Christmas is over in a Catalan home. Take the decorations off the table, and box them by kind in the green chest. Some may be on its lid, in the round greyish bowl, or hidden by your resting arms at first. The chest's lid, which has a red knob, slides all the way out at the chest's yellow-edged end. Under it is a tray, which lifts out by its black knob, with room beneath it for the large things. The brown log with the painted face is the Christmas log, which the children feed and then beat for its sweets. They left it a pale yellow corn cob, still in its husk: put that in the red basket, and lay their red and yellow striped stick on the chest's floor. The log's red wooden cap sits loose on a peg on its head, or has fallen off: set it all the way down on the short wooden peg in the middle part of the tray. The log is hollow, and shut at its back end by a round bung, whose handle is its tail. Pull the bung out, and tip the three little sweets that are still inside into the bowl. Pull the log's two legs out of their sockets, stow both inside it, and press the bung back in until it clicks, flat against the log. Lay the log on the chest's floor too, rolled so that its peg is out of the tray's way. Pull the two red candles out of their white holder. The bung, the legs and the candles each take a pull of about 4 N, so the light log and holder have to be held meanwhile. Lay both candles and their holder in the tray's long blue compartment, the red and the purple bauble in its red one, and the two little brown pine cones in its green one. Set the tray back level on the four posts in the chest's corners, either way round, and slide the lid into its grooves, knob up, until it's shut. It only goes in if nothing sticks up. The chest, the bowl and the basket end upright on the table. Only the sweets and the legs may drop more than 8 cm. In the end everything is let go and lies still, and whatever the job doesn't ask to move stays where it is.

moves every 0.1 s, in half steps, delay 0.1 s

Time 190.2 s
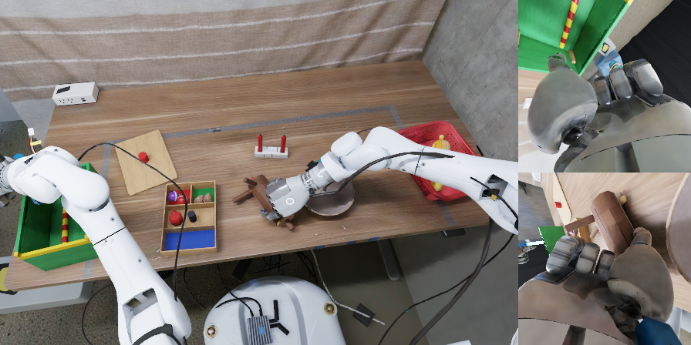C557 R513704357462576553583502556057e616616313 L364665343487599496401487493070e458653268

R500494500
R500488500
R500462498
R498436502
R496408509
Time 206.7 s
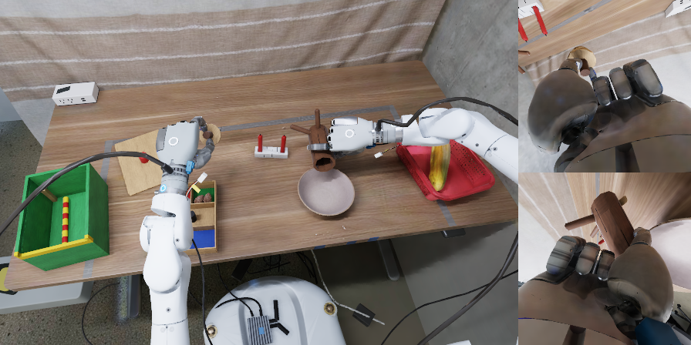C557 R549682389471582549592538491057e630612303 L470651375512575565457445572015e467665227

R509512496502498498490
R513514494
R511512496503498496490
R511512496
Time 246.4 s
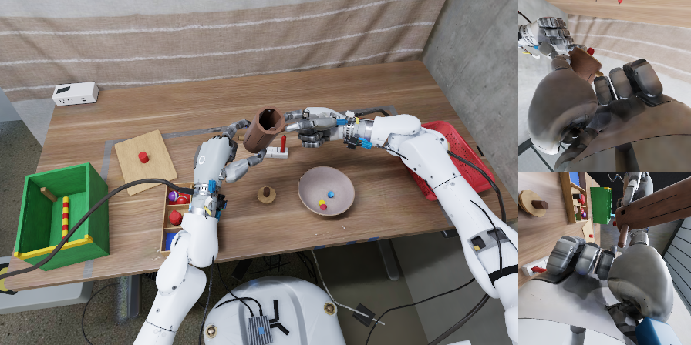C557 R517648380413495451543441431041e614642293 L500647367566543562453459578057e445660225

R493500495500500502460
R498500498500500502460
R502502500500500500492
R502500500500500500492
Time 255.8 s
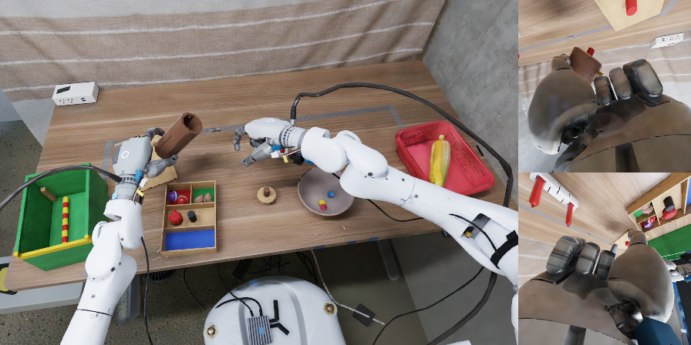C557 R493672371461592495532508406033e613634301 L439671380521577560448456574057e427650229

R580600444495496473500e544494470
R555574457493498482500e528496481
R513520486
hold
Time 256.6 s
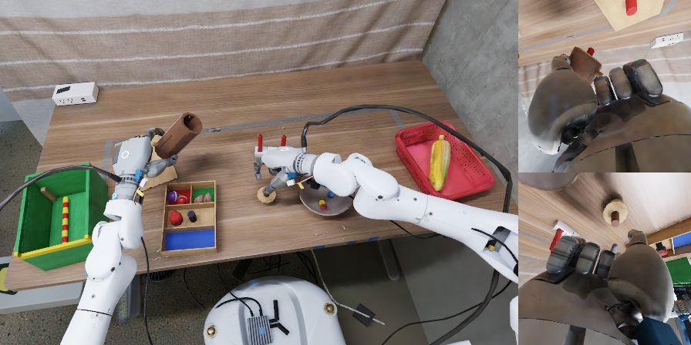C557 R505688363475596491535501406036e621634296 L439671380521577560448456574057e427650229

R513534507498498500506
R515540507498498500500
R515538505
R508532501
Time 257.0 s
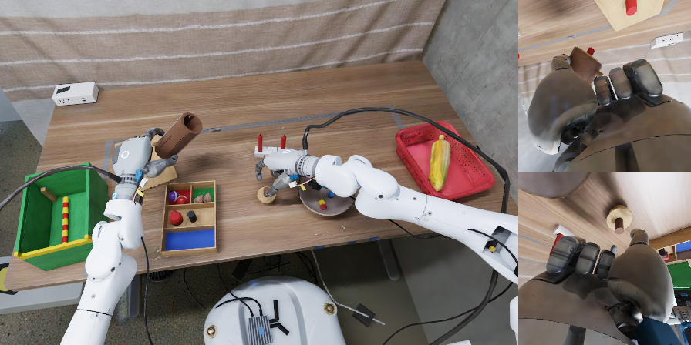C557 R507693364475596491536500407043e621634296 L439671380521577560448456574057e427650229

R504528499500498500500
R502526498
R502522498
R500518498
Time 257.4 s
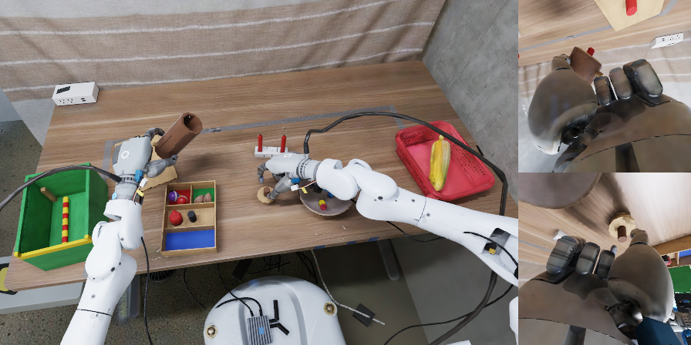C557 R508698365476597491536500407043e621635295 L439671380521577560448456574057e427650229

R498518498
R498518498
R499518496
R499512496498498500460
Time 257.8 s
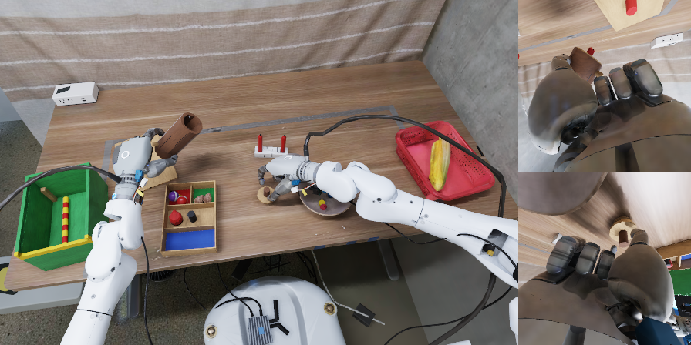C557 R508701365476597491536500407043e620635295 L439671380521577560448456574057e427650229

R497506495498498500460
R498502498500500500483
R498502498500500500488
R498502498500500500488
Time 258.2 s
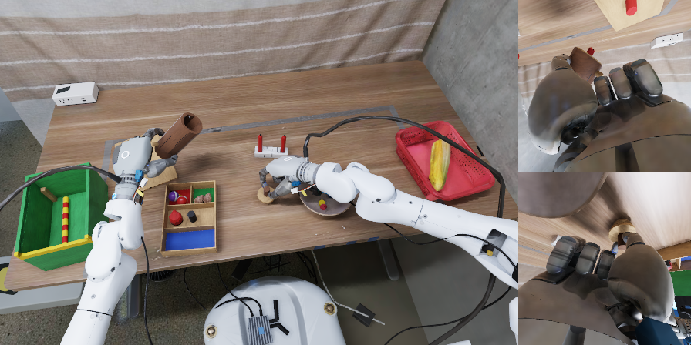C557 R508702365476597490537500407015e620636295 L439671380521577560448456574057e427650229

R498502498500500500488
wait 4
R498494498
R498488498
R500460500
R503438507
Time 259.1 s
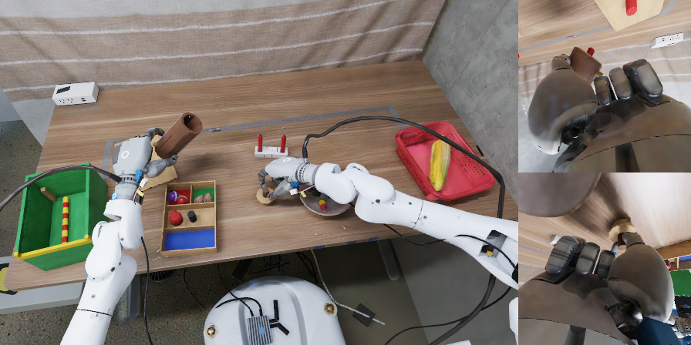C557 R508701363476597489537499407015e620635295 L439671380521577560448456574057e427650229

R502410513
R500398510
R500414510
R500434512
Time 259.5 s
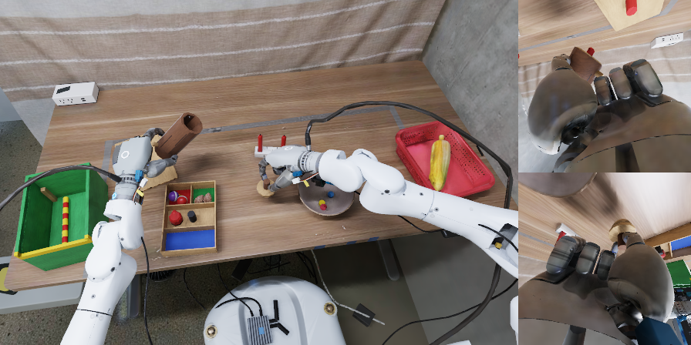C557 R508686363476597489537499407015e623631297 L439671380521577560448456574057e427650229

R502466509
R500482508
R503494507
R503494505
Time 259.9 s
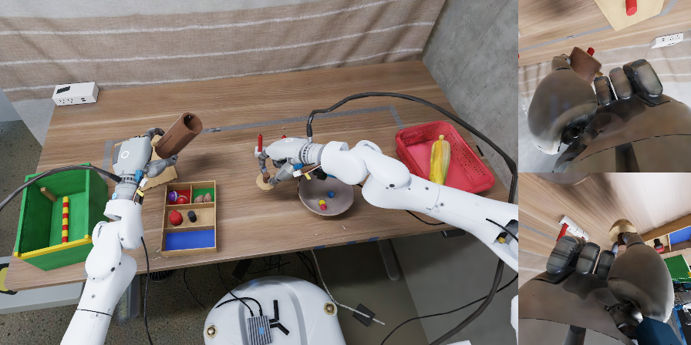C557 R508681364476597490537500407015e623629298 L439671380521577560448456574057e427650229

R503494505
R501494504
R501494504
R502496502
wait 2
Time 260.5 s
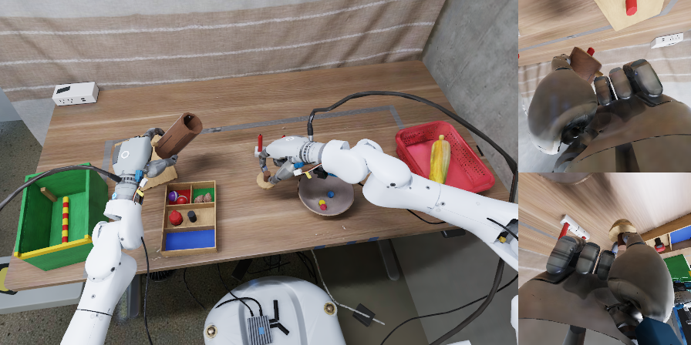C557 R508680364476597490537500407015e623629299 L439671380521577560448456574057e427650229

hold
R438400517508500520490e478500518
R346208530525498560490e439500552
R369244526525496551490e449498543
R413276508523496541490e457494537
R462394499507500520490e476498518
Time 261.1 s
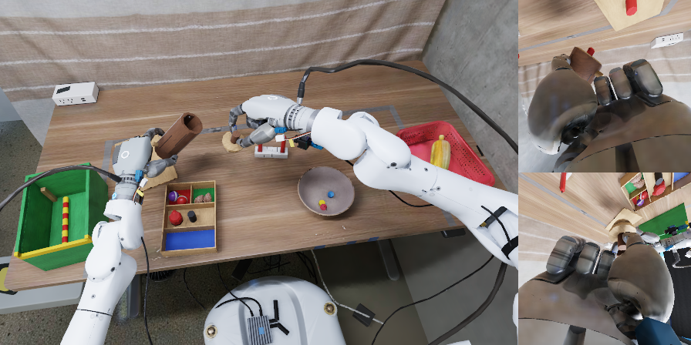C557 R488641368450587501535521409015e616629304 L439671380521577560448456574057e427650229

R478436498506498511490
R498496502
hold
hold
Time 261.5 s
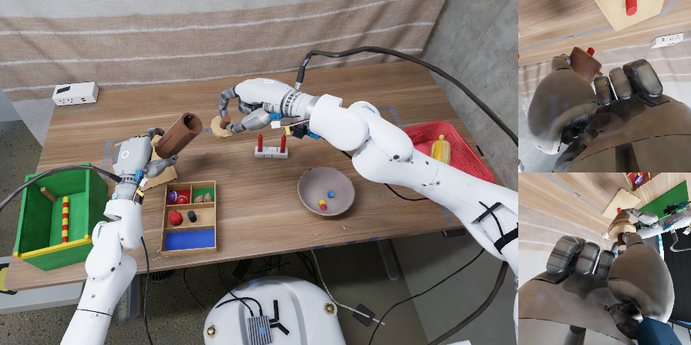C557 R484630368444583503534526409015e613629306 L439671380521577560448456574057e428650229

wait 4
L538516491502506488490e513510494
L618538469507516461490e544530480
L675550445510522437490e571546467
L647542444506516444490e563536467
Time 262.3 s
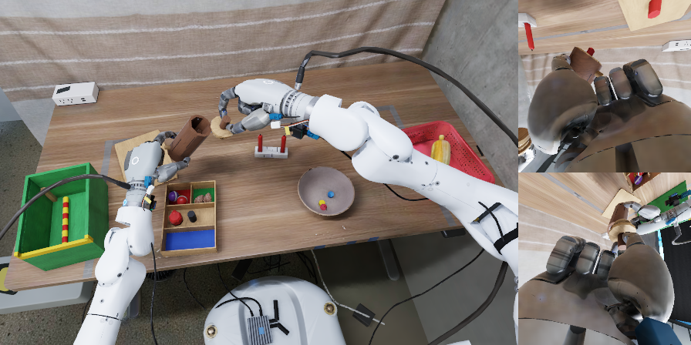C557 R484630368444583502534525409015e613629306 L453673377539568562446462575057e432653227

L567522470503506474490e532516482
L514508492501502494490
hold
hold
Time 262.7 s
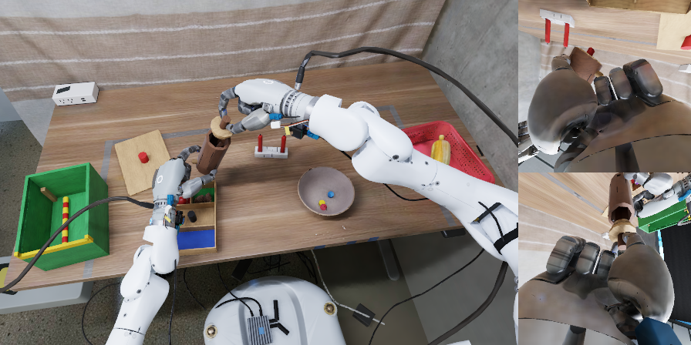C557 R484630368444583502534525409015e613629306 L467677372553559561444470577057e438657224

hold
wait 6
R498506500
R498512500
R494524501500502502490
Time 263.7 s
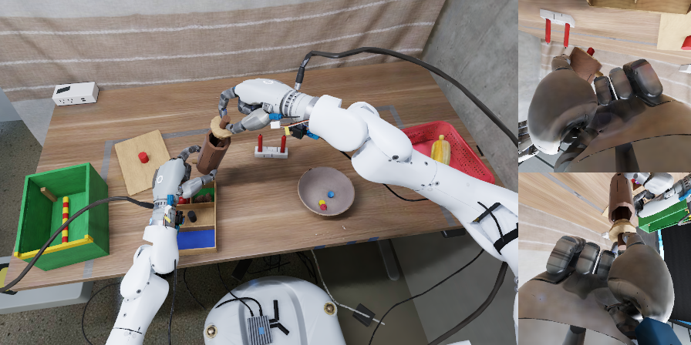C557 R484631368444583503534526409015e613629306 L467677372553558561444470577057e438657224

R493530503
R492534499
R492530500
R492526500
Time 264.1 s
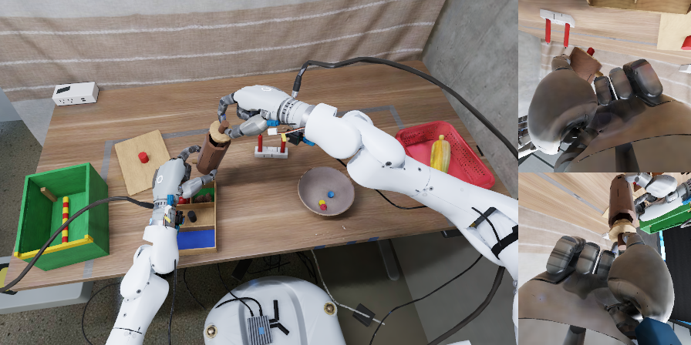C557 R482636369443582504532526409015e612631305 L467677372553558561444470577057e438657224

R492524500
R492522500
R494520501
R496514499
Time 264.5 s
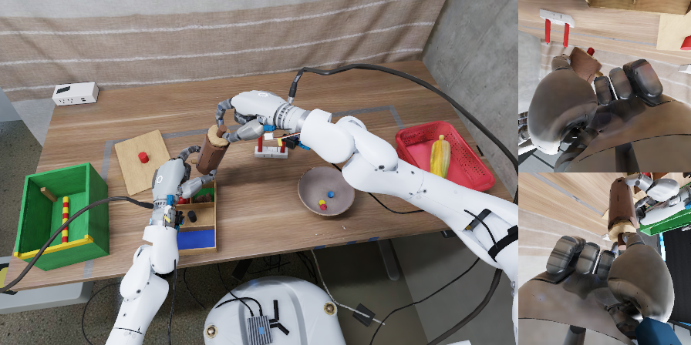C557 R481640369443582503533526409015e611633304 L466677372553558561444470577057e438657224

R496514499
R496516501
R496518501 L504498499
R498516500 L504498499
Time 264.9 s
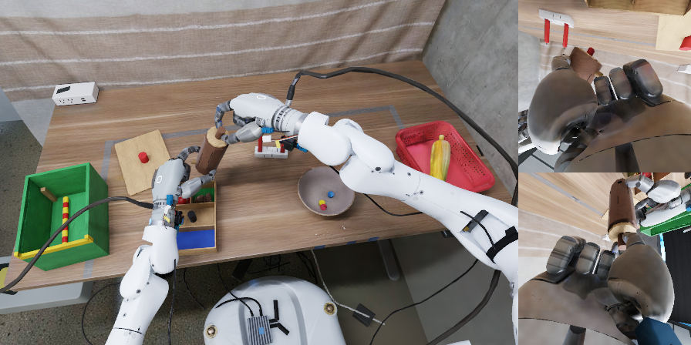C557 R480642370443582504533526409015e611633304 L466677372553559561444470577057e438657224

R498512500
R498510500
R498508500 L504498499
R500508500 L504498499
